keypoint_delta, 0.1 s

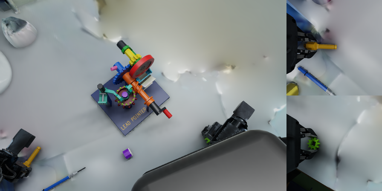R 255 894 65, 0 100 0, 74 0 -68, 47. L -433 889 -45, -3 100 -6, 86 0 -50, 27. Camera 907, 0 97 25, 100 0 0

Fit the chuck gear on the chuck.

R500490500517501484482500516 L501490501479501512521501488
